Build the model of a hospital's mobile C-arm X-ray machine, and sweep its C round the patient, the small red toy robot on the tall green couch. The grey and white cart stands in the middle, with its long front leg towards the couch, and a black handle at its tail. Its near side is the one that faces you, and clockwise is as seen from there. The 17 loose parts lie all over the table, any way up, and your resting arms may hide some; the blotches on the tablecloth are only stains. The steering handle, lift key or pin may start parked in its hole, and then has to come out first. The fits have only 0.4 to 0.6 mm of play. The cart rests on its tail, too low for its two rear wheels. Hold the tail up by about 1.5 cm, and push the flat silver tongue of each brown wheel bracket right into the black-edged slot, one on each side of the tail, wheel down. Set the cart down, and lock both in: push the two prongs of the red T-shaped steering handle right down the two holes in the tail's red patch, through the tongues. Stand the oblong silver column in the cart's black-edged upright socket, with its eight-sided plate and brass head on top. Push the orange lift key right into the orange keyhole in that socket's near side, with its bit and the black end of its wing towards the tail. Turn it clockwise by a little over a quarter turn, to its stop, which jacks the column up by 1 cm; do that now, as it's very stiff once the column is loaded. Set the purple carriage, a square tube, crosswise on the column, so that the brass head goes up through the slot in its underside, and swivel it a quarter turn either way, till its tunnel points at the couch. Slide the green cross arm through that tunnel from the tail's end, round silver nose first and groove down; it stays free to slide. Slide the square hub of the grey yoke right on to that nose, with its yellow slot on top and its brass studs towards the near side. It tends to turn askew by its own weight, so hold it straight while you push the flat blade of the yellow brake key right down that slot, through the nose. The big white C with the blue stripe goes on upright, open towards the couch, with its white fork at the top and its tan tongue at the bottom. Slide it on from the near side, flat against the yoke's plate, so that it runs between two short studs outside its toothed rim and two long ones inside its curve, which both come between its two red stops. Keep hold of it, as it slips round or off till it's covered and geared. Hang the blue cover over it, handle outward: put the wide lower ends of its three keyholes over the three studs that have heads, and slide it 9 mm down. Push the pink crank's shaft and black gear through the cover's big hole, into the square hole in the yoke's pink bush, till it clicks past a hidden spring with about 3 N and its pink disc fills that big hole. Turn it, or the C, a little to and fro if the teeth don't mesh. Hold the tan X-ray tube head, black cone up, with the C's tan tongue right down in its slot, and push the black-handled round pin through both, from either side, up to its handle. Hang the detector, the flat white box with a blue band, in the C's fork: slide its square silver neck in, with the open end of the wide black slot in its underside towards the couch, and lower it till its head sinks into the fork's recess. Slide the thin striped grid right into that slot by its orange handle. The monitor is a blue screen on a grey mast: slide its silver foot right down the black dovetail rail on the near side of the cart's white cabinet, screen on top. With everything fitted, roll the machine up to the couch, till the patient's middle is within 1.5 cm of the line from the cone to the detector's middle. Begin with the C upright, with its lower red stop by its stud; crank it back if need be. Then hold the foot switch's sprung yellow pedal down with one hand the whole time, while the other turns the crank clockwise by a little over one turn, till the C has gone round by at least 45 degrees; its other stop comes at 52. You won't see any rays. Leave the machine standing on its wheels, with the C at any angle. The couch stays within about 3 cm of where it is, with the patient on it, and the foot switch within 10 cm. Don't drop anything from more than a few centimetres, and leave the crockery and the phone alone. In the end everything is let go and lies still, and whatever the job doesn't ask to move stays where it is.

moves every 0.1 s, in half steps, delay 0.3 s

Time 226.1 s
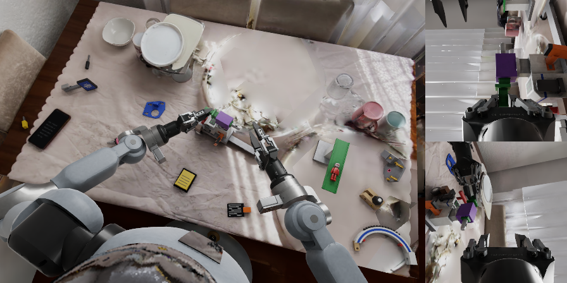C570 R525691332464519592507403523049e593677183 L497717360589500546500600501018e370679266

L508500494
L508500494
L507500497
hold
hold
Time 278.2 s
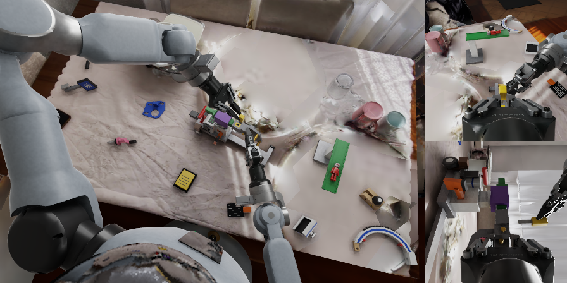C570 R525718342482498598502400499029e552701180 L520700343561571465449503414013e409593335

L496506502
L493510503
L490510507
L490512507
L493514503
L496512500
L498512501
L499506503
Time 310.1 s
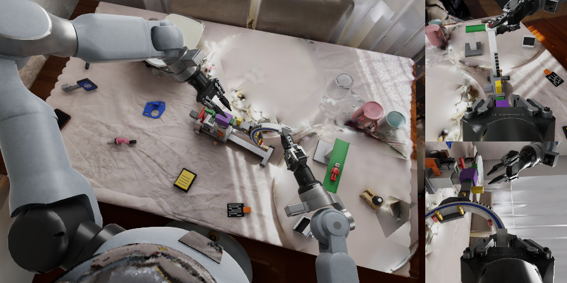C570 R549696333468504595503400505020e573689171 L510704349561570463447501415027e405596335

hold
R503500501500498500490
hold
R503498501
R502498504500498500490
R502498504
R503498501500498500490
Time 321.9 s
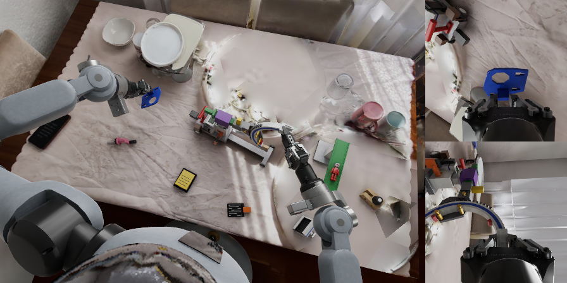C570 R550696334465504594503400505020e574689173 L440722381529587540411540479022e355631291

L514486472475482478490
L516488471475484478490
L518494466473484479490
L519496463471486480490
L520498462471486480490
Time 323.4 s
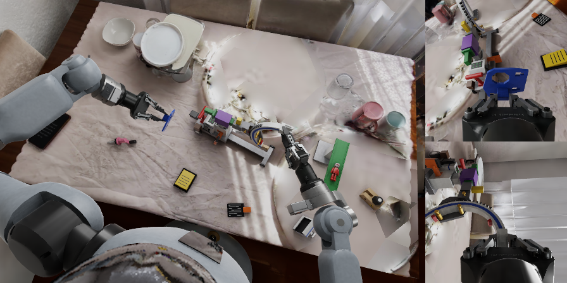C570 R550696334465504594503400505020e574689173 L459717351567574492454533418022e355639287

L533502457466490487490
L534502459466488487490
L535500460466488487490
L537498460466488487490
L538496461466488489490
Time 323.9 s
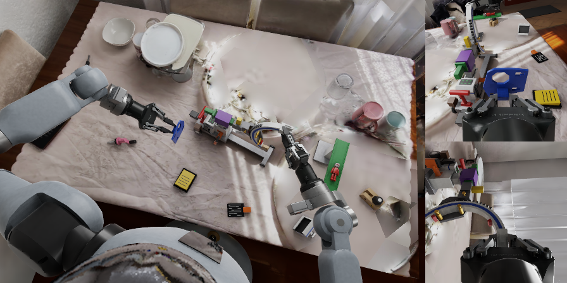C570 R550696334465504594503400505020e574689173 L469717338578558477467508406022e356642289

L538494461466488489490
L539492465466486489490
L540494467466486489490
L541490469466484489490
L542488471466484489490
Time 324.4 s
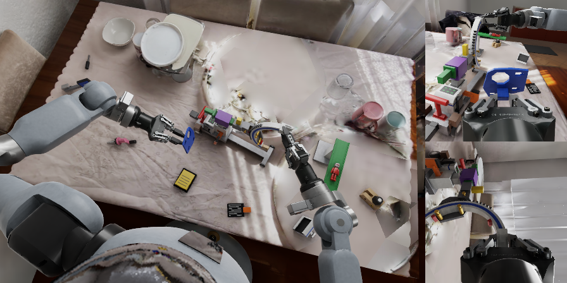C570 R550696334465504594503400505020e574689173 L478716328587540472478480404022e358652285

L542488471466484489490
L542488472466484489490
L541486475469484490490
L542484477469482490490
L543484479468482488490e514540452
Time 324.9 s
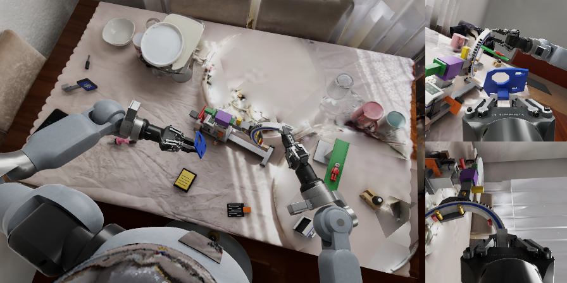C570 R550696334465504594503400505020e574689173 L488714322594525475488456411022e361660280

L545482482468482488490e517542449
L544480491469478490490
L545480493471478489490
L545480493471480489490
L545482498471478489490
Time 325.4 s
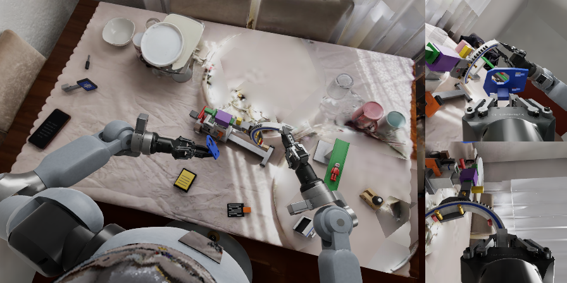C570 R550696334465504594503400505020e574689173 L499711318599510487497433426022e364670269

L544484500471478489490
L547486501471478489490
L546490506471478489490
L546494506471478489490
L544504511472478491490
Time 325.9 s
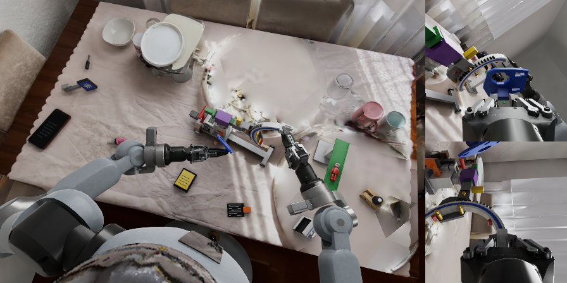C570 R550696334465504594503400505020e574689173 L510707319600500507504415447022e370679256

L542510512471478489490e545532458
L541520513470478492490e547530459
L540534511469478494490
L534540511469480494490
L527544507473484494490
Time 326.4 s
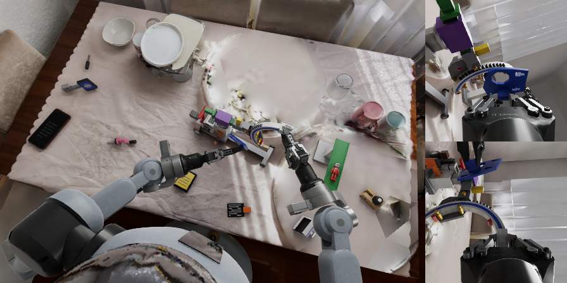C570 R550696334465504594503400505020e574689173 L522710322595497530504403476022e383689242

L518536507481488497490
L514530507484492498490
L511522510488494499490e506506513
L511520510491494500490e500506520
L510518507494496501490
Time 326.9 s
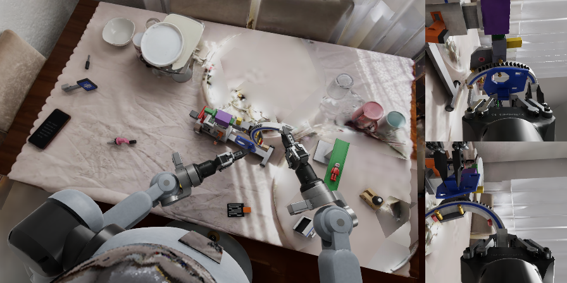C570 R550696334465504594503400505020e574689173 L529719324591501542503400498022e393694235

L505508502
L505504506497498499490
L506504513e496504521
L507506515497498499490e495504528
L504504509
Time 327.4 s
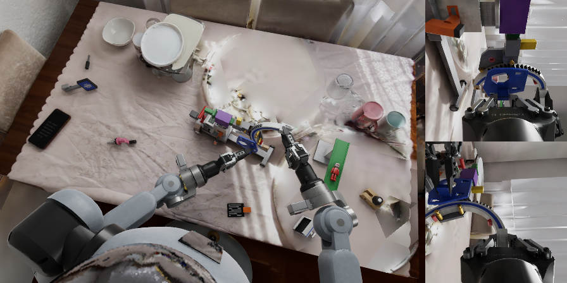C570 R550696334465504594503400505020e574689173 L530722325589503545502400503022e394695237

L504502505
L503500507
L503500507
Le496500511
Le493498510
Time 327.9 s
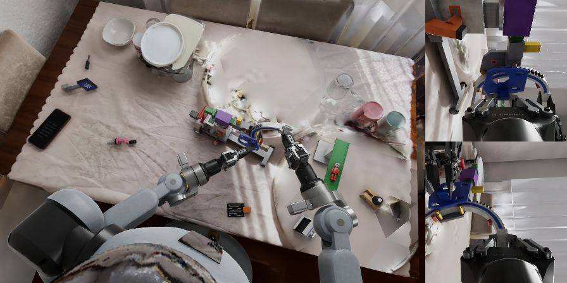C570 R550696334465504594503400505020e574689173 L532723327589504546502400504022e394696240

hold
hold
hold
hold
L498500501498500501490
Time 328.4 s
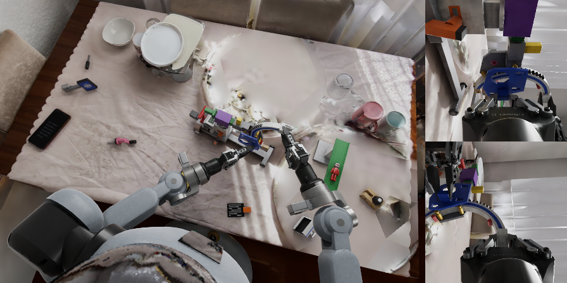C570 R550696334465504594503400505020e574689173 L532723328589504546502400504022e394696242

L500502500
L501502502498502501490
L501502502
L502502505
L503502507e497500517
L503500507e497500517
L502500505
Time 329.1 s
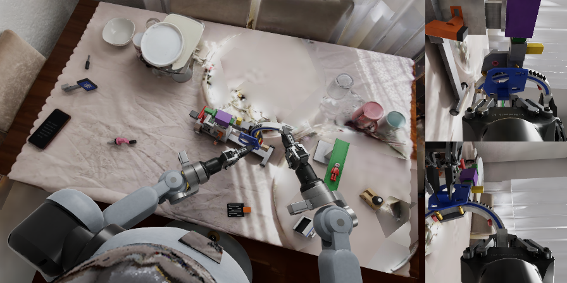C570 R550696334465504594503400505020e574689173 L532724328589505545503400506022e393696243

L503502503
hold
hold
hold
hold
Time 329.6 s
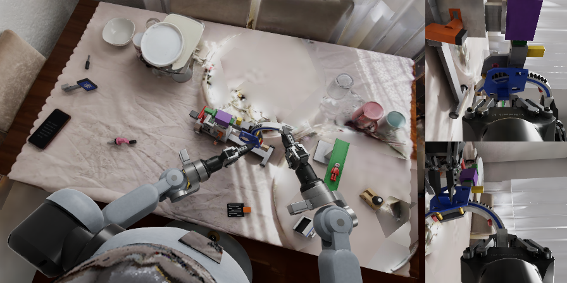C570 R550696334465504594503400505020e574689173 L533724330589505545503400506022e393696245

L501500502
hold
L502500504
L504500505
L504500505
L502500504
L502502504
L502500504
L502500505
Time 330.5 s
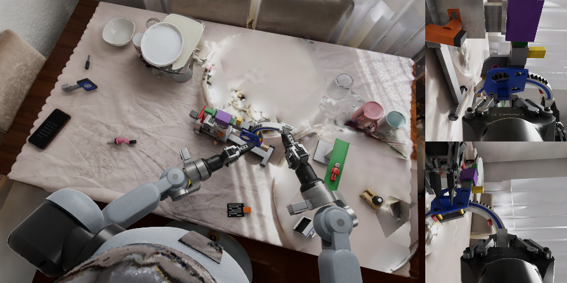C570 R550696334465504594503400505020e574689173 L533724331589505545503400506022e394697246

L503500507
L503500507e498500516
L503500507e497500517
L502500504
hold
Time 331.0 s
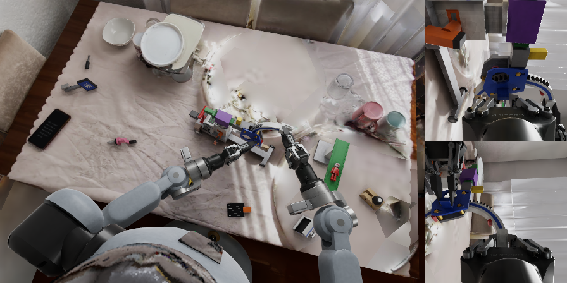C570 R550696334465504594503400505020e574689173 L534724332589505545503400506022e395697247

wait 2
L499500503500500500509
hold
L501500502
L502500504
hold
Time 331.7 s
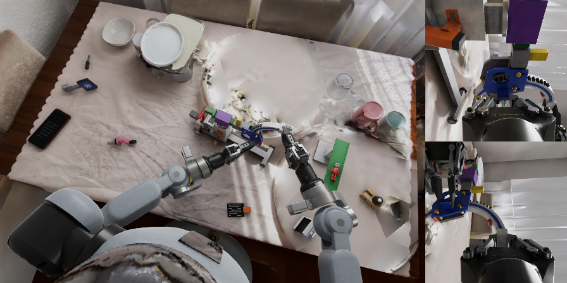C570 R550696334465504594503400505020e574689173 L535724332589505545503400506022e394697248

L499500503
L499504503
L501506502
L499508503
L499508503
L498508501
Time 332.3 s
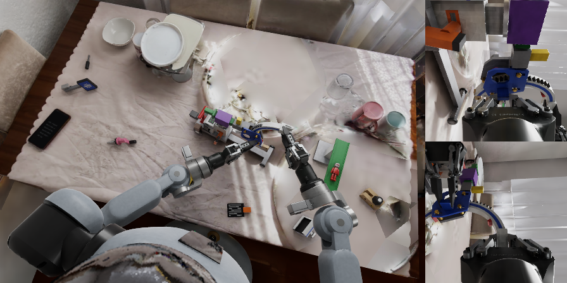C570 R550696334465504594503400505020e574689173 L535725333589505545502400506022e395697249

L500510500
L500510500
L499508503
L501504502
hold
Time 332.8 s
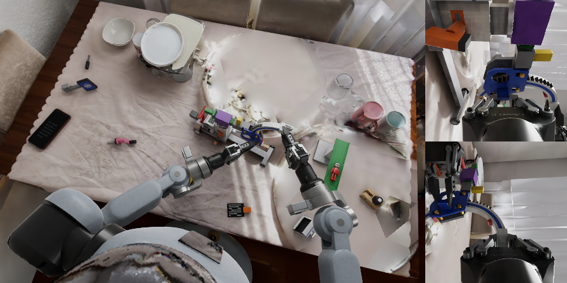C570 R550696334465504594503400505020e574689173 L535726333589505545502400506022e395697249

hold
hold
R500500500500500500490 L498502501501500502516
L498502501501500502516
L500500500500500500512
hold
